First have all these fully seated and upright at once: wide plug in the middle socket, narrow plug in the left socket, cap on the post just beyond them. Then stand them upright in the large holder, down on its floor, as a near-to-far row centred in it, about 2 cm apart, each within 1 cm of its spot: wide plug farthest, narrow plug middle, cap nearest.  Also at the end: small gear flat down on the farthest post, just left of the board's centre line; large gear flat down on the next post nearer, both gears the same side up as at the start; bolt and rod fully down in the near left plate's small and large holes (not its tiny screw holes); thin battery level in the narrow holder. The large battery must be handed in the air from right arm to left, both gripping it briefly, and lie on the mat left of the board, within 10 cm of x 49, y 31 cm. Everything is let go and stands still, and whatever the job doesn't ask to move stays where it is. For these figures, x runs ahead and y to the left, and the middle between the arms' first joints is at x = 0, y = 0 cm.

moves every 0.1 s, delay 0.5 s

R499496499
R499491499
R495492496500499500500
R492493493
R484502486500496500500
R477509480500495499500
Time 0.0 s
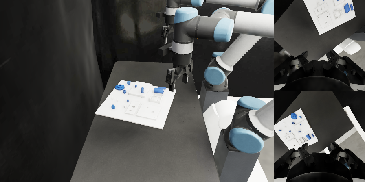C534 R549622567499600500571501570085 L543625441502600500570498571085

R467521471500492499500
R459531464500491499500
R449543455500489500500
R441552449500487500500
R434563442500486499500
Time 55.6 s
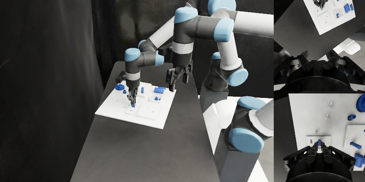C534 R496684499501600500532500595011 L543625441502600500570498571085

R561502539
R540504525
R524504515
R513502508
R507501504
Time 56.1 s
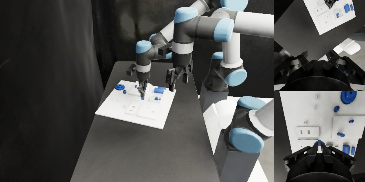C534 R514679511501600500532500595011 L543625441502600500570498571085

R503500502
R502499501
hold
hold
hold
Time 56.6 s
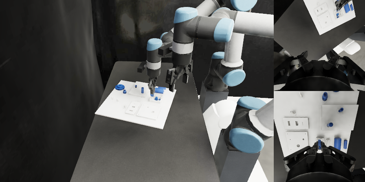C534 R523680517501600500532500595011 L543625441502600500570498571085

hold
hold
R499503500
R500505500
R499508500
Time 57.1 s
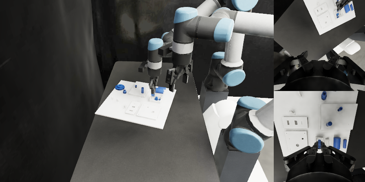C534 R524680518500600500532500595011 L543625441502600500570498571085

R500510500
R500512500
R501512500
R501513500
R501513500
R501513500
R501513500
R501512500
R501511500
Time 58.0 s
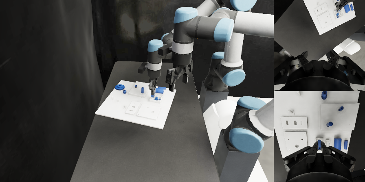C534 R524682518500600500532500595011 L543625441502600500570498571085

R501509500
R500508500
R501506500
R501505500
R501504500
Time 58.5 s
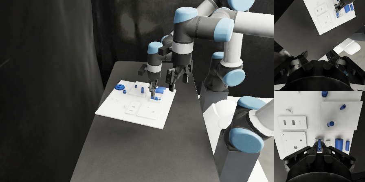C534 R524685518500600500532500595011 L543625441502600500570498571085

R501503500
R501503500
R501502500
hold
hold
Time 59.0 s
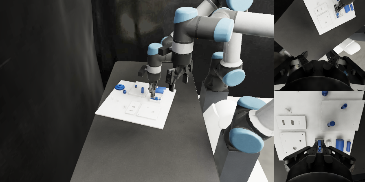C534 R524686518500600500532500595011 L543625441502600500570498571085

hold
hold
hold
R500499500500500500514
R500499500500500500505
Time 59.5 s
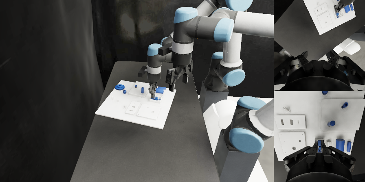C534 R524687518501600500532500595011 L543625441502600500570498571085

R500499500500500500505
R499499500500500500505
R499497500
R499494500
R499490500
R499486500
R500485504500500501511
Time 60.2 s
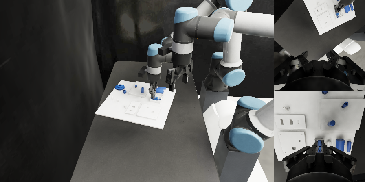C534 R524687518501600500532500595018 L543625441502600500570498571085

R501486509500499501511
R506488525500498501521
R511490540500497501521
R516492553500496501524
R519494562500495500520
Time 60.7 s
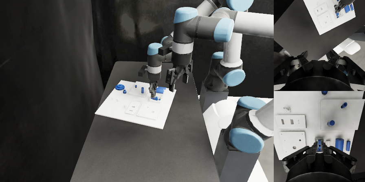C534 R524685518501600500532499595016 L543625441502600500570498571085

R517497554500496500513
R514500543500497500510
R509501528
R506501517
R503500509
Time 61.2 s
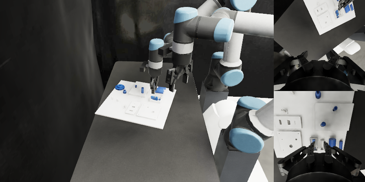C534 R527682528500600500529500596037 L543625441502600500570498571085

R501500505
R500500502
hold
hold
hold
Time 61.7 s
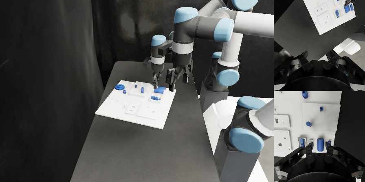C534 R530682538500600500527500596047 L543625441502600500570498571085

R502507500
R503515500
R503522500
R502527500
R501525500
R499522500
R499515500
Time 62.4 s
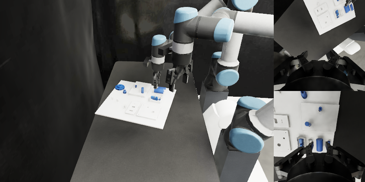C534 R530683539500600500527500596047 L543625441502600500570498571085

R500510500
R500506500
R501504500
R501503500
R501503500
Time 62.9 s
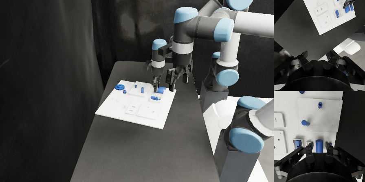C534 R530689539500600500527500596047 L543625441502600500570498571085

R501502499
hold
hold
hold
hold
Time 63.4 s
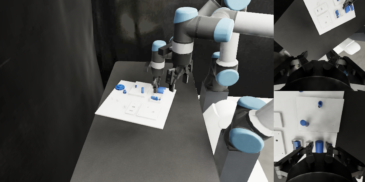C534 R530690539500600500527500596047 L543625441502600500570498571085

hold
R500500500500499500460
R500500500500500500460
R500500501500500500460 L500500501500500500486
L499501501501500501486
R500495501500500500464 L497504504502502502473
R500488500500500500469 L495506508504503504473
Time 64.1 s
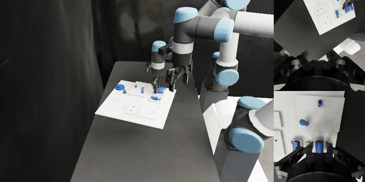C534 R531691539500600500527500596047 L543625441502600500570498571085

R500479501500500500469 L490511514507505507484
R499471501500500501469 L487515520510507510487
R498471498500501501490 L481521528515510513500
R497472496500502501490 L478526534518512516500
R492471485500509501490 L473531540523514519500
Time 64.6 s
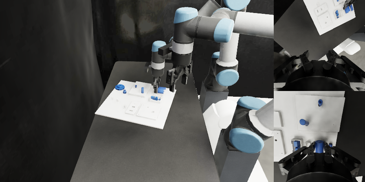C534 R531691539501600500526500596031 L543626442501600501571498571071

R488470474500515501490 L471534545526516520500
R482464455500526501490 L469536547528517521500
R476458439500535501490 L468537549529518521500
R471452422500544501490 L469536547529517519500
R467449410500550501490 L471535545529516518500
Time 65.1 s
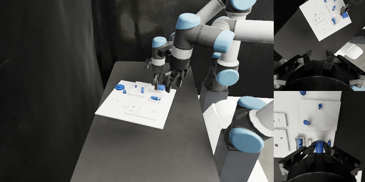C534 R531683538501600500528500596031 L537631450490598515577498564058

R466450406500552500490 L475532540526515515500
R467452406500552500490 L478528535524513513500
R471460417500546500490 L483523528519511510500
R475468429500540500490 L487519522516509507500
R482480448500529500490 L491513514511506505500
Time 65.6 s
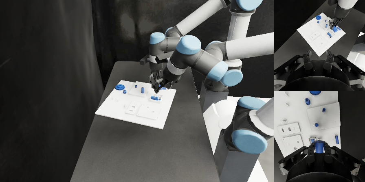C534 R525672522500600500557500582031 L527642464475585546587499549058

R487489464500520500490 L495509509507504503500
R492495478500512500490 L497506505504502502500
R495498488500507501490 L499504502
R497499493500503501490 L499503501
R498499497 L500502500
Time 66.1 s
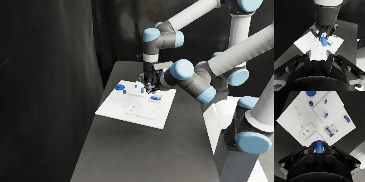C534 R516660497500600500589499546031 L521649474473570566593500538058

R498499498
R498499499
R498499499
hold
hold
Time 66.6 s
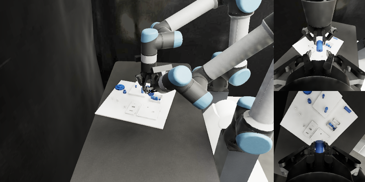C534 R515659492500600500593500536031 L520651475473567569593501536058

hold
hold
hold
hold
L497505506
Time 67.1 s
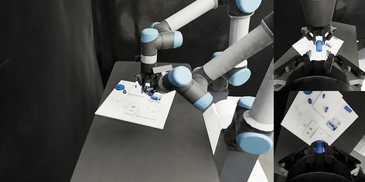C534 R514659491500600500593500536031 L520651475473567569593500536058

L495511512
L492519520
L490525526
L491524526
L492522523
L495515517
L497510511
L499506507500500499460
L499503504500500499460
L500502503500500499460
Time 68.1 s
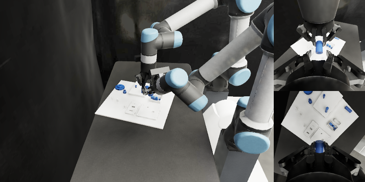C534 R514659491500600500593500536031 L518657481473567569593501536058

L499501502
L499501502500500500460
L499500501500500500468
L499500501500500500469
L500500500500500500469
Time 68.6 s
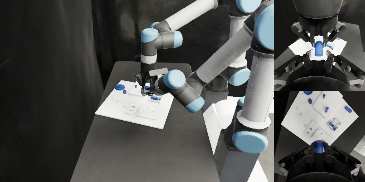C534 R514659491500600500593500536031 L517659483473567569593500536046

L500500500500500500469
R501500499499500499520
R501500499499500499520
R501500499499500499520
R501500499499500500520
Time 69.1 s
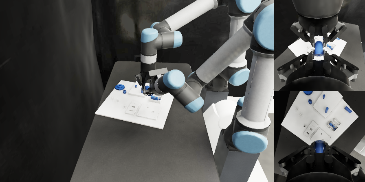C534 R514659492500600501593500536031 L517659484473567569593500536031

R501500499500500500519
R500500499500500500505
R499492503
R497484507
R493476519 L499495498
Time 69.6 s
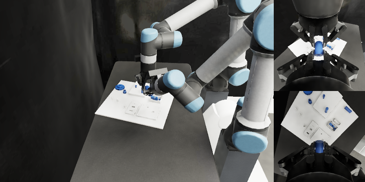C534 R514659492500600500593500536047 L517659484473567569593500536031

R488470530 L499490496
R490475529500500501488 L496491486
R493481524500499501488 L493494476
R501493525500494501477 L488504458
R508503527500489501477 L484514443
